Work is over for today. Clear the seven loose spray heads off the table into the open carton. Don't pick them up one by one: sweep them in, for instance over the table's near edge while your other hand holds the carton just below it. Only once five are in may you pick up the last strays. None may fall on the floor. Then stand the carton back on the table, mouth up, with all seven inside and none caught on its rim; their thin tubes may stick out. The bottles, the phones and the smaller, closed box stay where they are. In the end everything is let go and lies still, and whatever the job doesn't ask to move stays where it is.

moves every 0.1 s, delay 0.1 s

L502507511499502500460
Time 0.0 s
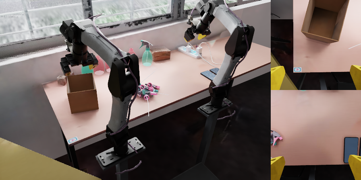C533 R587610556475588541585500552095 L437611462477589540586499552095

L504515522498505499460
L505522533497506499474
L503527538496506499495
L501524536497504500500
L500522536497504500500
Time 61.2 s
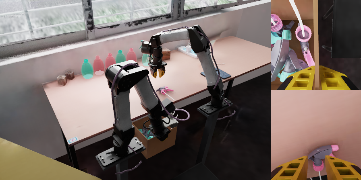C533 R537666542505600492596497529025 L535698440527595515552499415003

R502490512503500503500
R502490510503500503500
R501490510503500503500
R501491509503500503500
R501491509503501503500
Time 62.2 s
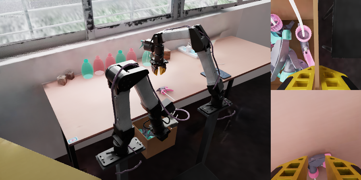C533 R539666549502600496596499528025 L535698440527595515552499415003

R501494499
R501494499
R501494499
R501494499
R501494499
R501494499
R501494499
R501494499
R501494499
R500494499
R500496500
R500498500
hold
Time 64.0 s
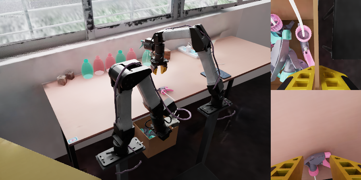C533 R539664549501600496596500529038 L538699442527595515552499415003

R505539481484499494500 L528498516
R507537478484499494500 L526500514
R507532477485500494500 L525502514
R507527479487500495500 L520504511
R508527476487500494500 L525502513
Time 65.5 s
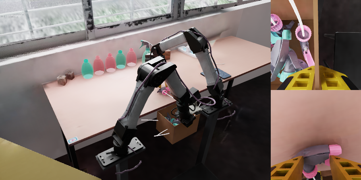C533 R546678530513594468595498531038 L571698464528594517553499415003

R506504465496503500500 L498502494
R506505465497503500500 L499502495
R506505465497503499500 L500502496
R507506465497503499500 L500501496
R507506466497503500500 L500501496
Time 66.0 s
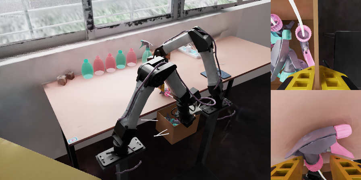C533 R549678518513594467595498532038 L571698464527595516552500415003

R507506466497504500500 L500501496
R507506466497504500500 L500501496
R506506466497504499500 L500501496
R507506466497504499500 L500501496
R505506475497504499500 L501501497
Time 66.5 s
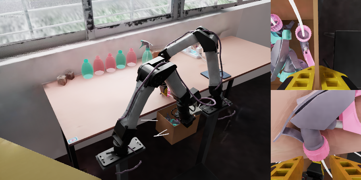C533 R552678507512594467595499532038 L571699463527595516553499415003

R505506477497504499500
R505506479497503499500
R507506477497503499500
R506505480497503498500
R505505483497503498500
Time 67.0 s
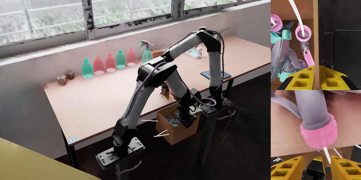C533 R554678500511594467595499532038 L571699463527595516553499415003

R504506484497503498500
R506506483497502498500
R506505483497502498500
R506505483497502498500
R506505485497503498500
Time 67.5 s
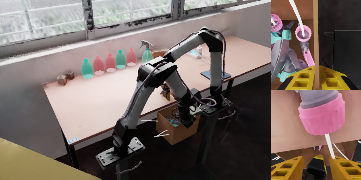C533 R554678497511594467595500531038 L571699463527595516553499415003

R506506487497503498500
R505505490497503498500
R504505491497502498500
R503505492497502498500
R504505492497501498500
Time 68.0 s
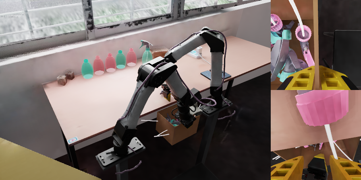C533 R555679495511594467595500530038 L571699463527595516553499415003

R504505492497501498500
R504505492497501498500
R504505492497501498500
R504505492497501498500
R504505493497501498500
R503504495498501498500
R501503497
R501502498
R501502499
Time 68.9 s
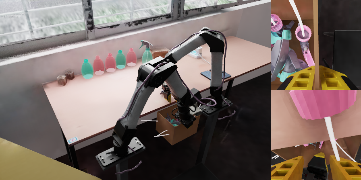C533 R555679493511593465595500530038 L571699463527595516553499415003

R501503499
R502503499
R501503499
R502502499
R502502499
R502502499
R502502499
R502502499
R502502499
R502502499
R502502499
R501489503499500499486
R499476506500500499486
R494459518501500500492
R489447529503499502500
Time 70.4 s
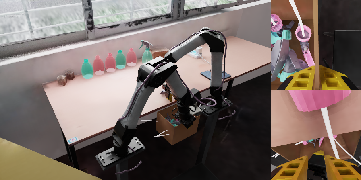C533 R555677493512593465596498529025 L571699463527595516553499415003

R489455540506498502500
R494470543508497501500
R498484543508495499500
R496494545509495498500
R492498548510494500500
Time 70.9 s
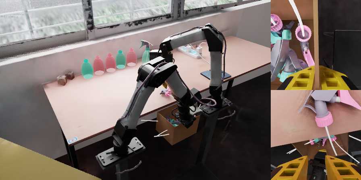C533 R548664507506595470596502527025 L571699463527595516553499415003

R490498549511494501500
R489497551512494502500
R488497552512494502500
R487498552512494502500
R487499552512494502500
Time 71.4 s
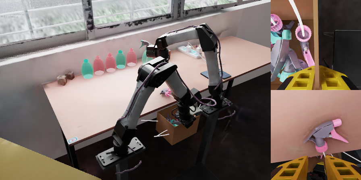C533 R543664524505598480595501530025 L571699463527595516553499415003

R487500552512494502500
R487501552511495502500
R490515539504495500500
R495529526497496498500
R499526514496496497500
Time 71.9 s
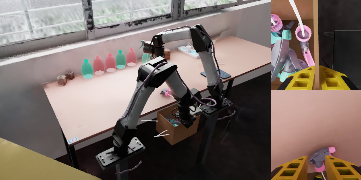C533 R539667540505599487594500533025 L571699463527595516553499415003

R501524503494497498500
R500518496493497499500
R502517490491498499500
R506520486490498498500
R509518482490499497500
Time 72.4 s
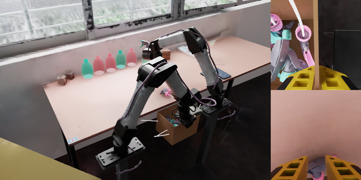C533 R540676538510597478594498535025 L571699463527595516553499415003

R509513481491499498500
R508509480493499499500
R507506479494499499500
R506501478496498500500
R504497478498499502500
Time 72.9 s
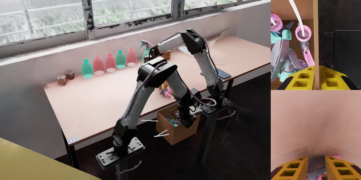C533 R546682530516593466594496535025 L571699463527595516553499415003

R504493479500500503500
R505493479501500503500
R504492480501501504500
R503492481502501504500
R503492481502501504500
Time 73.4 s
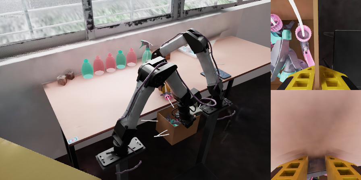C533 R550682519518591464593496537025 L571699463527595516553499415003

R502493481502501504500
R503494481502501504500
R503494481502501504500
R503494481502501504500
R503495481502501504500
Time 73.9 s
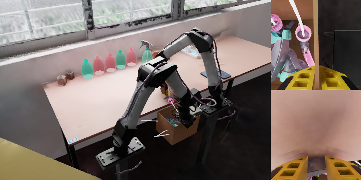C533 R553682510518591464593496537025 L571699463527595516553499415003

R503495480502502504500
R503496480502502504500
R499495488502502504500
R498495490502502504500
R498496491502502504500
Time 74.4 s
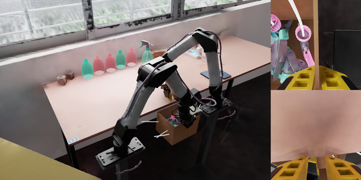C533 R556682501518592464593497537025 L571699463526595516553499415003

R501496489501501503500
R499495492501501503500
R498495495501501503500
R498496495501501503500
R499496494501501503500
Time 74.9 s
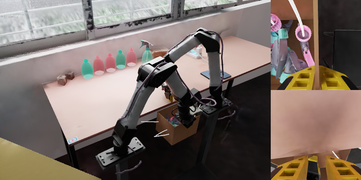C533 R558682498517592465593497536025 L571699463526595516553499415003

R499496493501501503500
R499496493501501504500
R498495495501501504500
R497495498501500503500
R496495501501500503500
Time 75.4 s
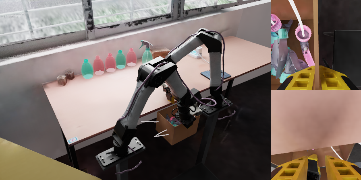C533 R559682494517592464593497536025 L571699463526595516553499415003

R496496502501500503500
R496496502501500503500
R496496502501500503500
R496496502501500503500
R496496502501500503500
R496496502501500503500
R497497501
R498498501
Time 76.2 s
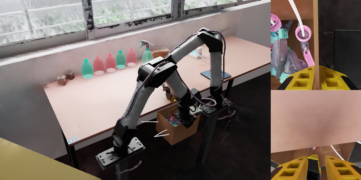C533 R558681494515592465593498536025 L571699463526595516553499415003

hold
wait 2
R499487509
R498475517
R498474517
R501470521502499500500
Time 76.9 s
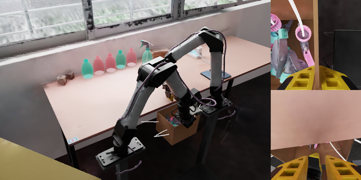C533 R557678497513593465594500535025 L571699463526595516553499415003

R508469522502497498500
R509464526503496498500
R508472521503497498500
R511468527508495500500 L505488492
R514463534512493501500 L511476483
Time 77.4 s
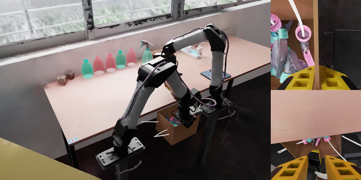C533 R555667506509594468594503534025 L571699463526595516553499415003

R513461539515492503500 L510461484
R512465539516493504500 L508447490
R514473533515492503500 L503438499501498498497
R512485522511493500500 L500451503502497498497
R509486524512494501500 L496455501
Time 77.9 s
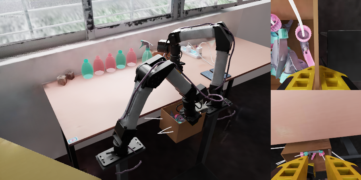C533 R558654518502599484592504539025 L576687458527595515551499414003

R507484526513494503500 L493456500
R506479532515494505500 L494447500
R504482526513495504500 L496454501
R502482527514494505500 L495451500
R502483529515494505500 L493452499
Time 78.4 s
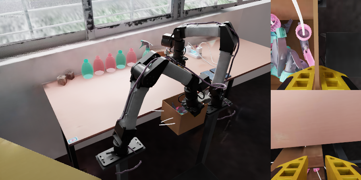C533 R561649525499600496590503543025 L576674458527595515552499414003

R502480534517494507500 L493447499
R500483529514495505500 L494455499
R499481530515495506500 L489453500
R499480532516494506500 L484452501501497500497
R500477536518494507500 L482446502501497500497
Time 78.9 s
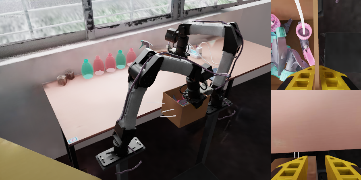C533 R563644532493599508588503547025 L576661458526595515552499415003

R500477534518495507500 L470450508501493499497
R498479531517495506500 L459458511501490499497
R497481529515495506500 L450469511500488501497
R496486523512496504500 L447481511500487502497
R496490518509497503500 L446492509500487502497
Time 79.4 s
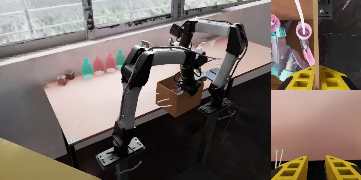C533 R565638540485597522586502551025 L567646464527594519560499420003

R495493514507498502500 L445499508499487502497
R496494512506499501500 L460499505499490502497
R497494512505500501500 L462496507500491501497
R497494511505500501500 L462495508501491500497
R497494511505500501500 L454496508501489499497
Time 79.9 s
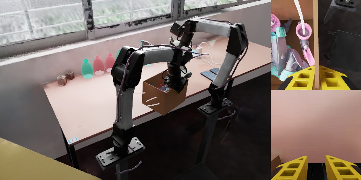C533 R565638541484596523585501553025 L551646468522595521571500430003

R497494511505500501500 L464496506501491499497
R497494511505500501500 L466496506501492499497
R497494511505500501500 L465497507501492499497
R496494510505500501500 L458499509501491499497
R496495508504500501500 L466497506501493500497
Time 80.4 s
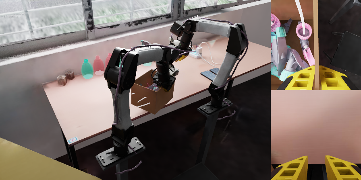C533 R565637542484595525585501553025 L537646473518595524581499441003

R497498505 L468496506501494499497
R498500503 L467497506501494499497
R499500502 L458499507501492499497
R499500502 L467498504501494500497
R499500502 L469498504501495500497
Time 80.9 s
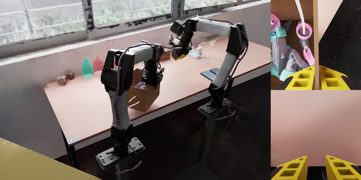C533 R564636543483595528585500553025 L522646479514595527589500454003

R499500502 L469498505501495499497
R499501502 L460498508501492499497
R499501502 L468498505501494499497
R499501501 L471498504502495499497
R499501501 L470498505502495499497
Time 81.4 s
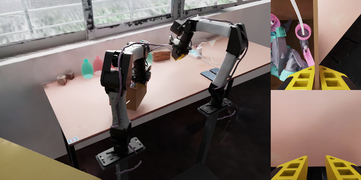C533 R564636543483594528585500553025 L509646484510595529594500466003

L463498507502493499497
L470498506502495499497
L472498506502495499497
L471499509502495499497
L464499512502493499497
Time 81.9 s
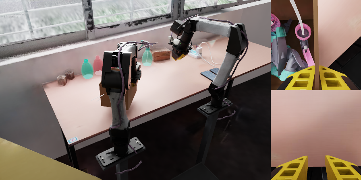C533 R564636543483594528585500553025 L496647487507595530597500477003

L472499511501494499497
L473498513502495499497
L472496516503494499497
L464495518503493499497
L471495515503494499497
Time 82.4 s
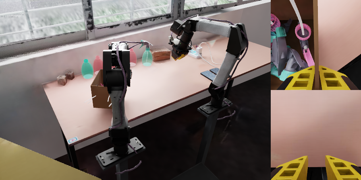C533 R564636544483594528585500553025 L483648490503596529599500489003

L472496515503495499497
L471496515503494499497
L464496518503492499497
L471496514503494500497
L471495515503494500497
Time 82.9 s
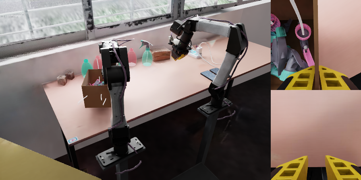C533 R564636544483594528585500553025 L469648496500595530600500503003

L469495515503494500497
L462495518503492500497
L469496512502494500497
L470499511502494500497
L469501513502493500497
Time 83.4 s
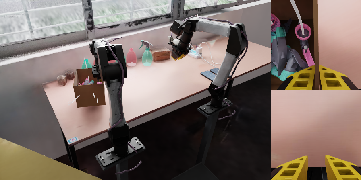C533 R564636544483594528585500553025 L456649501496595531599500515003

L466502516502492500497
L468510513502492500497
L477514510502494500497
L485515507502496500497
L489514506502497500497
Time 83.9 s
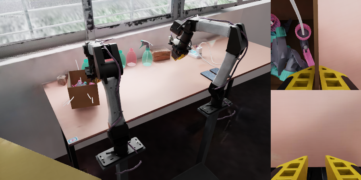C533 R564636544483594528585500553025 L445653505493595530597500523003

L492515503502498500497
L495516501
L497516499
L497515500
L497514500
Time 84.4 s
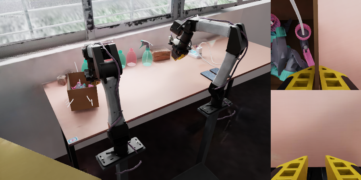C533 R564636544483594528585500553025 L444657506492595531597500524003

L497514500
L497513499
L498510499
L498507499
L498505499
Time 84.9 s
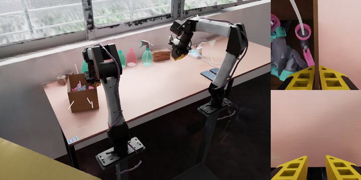C533 R564636544483594528585500553025 L444660506492595531597500524003

L498505499
L498505498
L498505498
L499504498
L499504498
L499504498
L499504498
L499504498
L500504498
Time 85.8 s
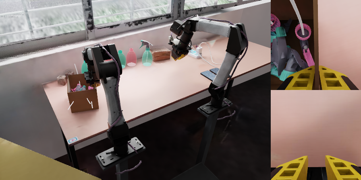C533 R564636544483594528585500553025 L443660506492594532597500524003

L501503499
L500503499
L501503499
L501503499
L501503499
L501503499
L501503499
L501503499
L501503499
L501503499
L501503499
L501503499499499499527
L500502498499499499527
L501502498499500499520
L503502496
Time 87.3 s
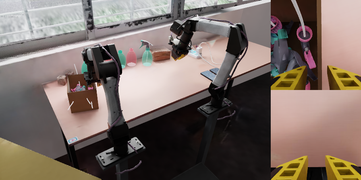C533 R564636544483594528585500553025 L442660507491594534597500525029

L505503495497500498500
L505503494497500498500
L506491490497500498500
L508480486497500498500
L509462481497500498500
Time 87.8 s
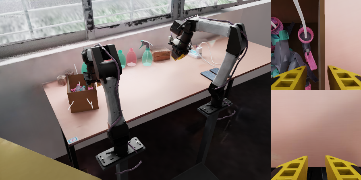C533 R564636544483594528585500553025 L442661507491594534597501526030

L511444477497501498500
L507430475
L504428471
L497439464497501498500
L491449460495502497500
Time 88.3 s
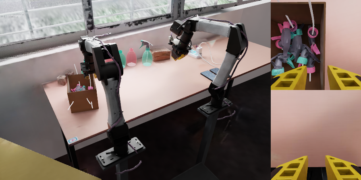C533 R564636544483594528585500553025 L440642503489593536596501528030

L491460463494503496500
L494467468495504496500
L505481477495505496500
L512493484494506495500
L515499489495506495500
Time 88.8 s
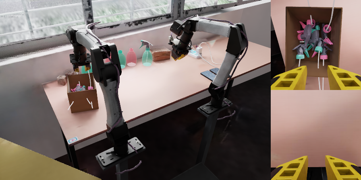C533 R564636544483594528585500553025 L431629494487593535595502530030

L514498492496505496500
L512497494497504496500
L511497494497503496500
L511497495497503496500
L511496495498503497500
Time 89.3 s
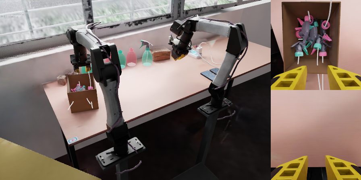C533 R564636544483594528585500553025 L432629493489594533596502528030

L510496496498503497500
L510497496498503497500
L510496496498503497500
L510496496498503497500
L510496496498503497500
L510497496498503497500
L510497496498503497500
L509497496498503497500
L509497496498502497500
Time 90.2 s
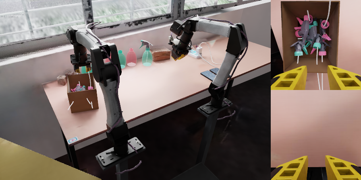C533 R564636544483594528585500553025 L433629493489594533596501528030

L508497497498502497500
L508498497498502498500
L508498497498502498500
L508499497498502498500
L508499497498502498500
